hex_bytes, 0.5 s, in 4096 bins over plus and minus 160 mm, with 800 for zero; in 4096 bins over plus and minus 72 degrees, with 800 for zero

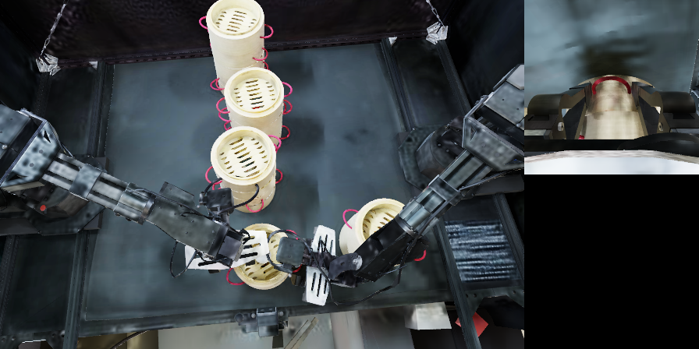R 60 748 80, -49 87 12, -23 0 -97, 41. L -69 689 82, 5 100 1, -98 5 -18, 32. Camera 778, -2 93 37, 100 2 0

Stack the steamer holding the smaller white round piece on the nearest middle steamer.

800800800800800800FFF7FD8087FB801802804770
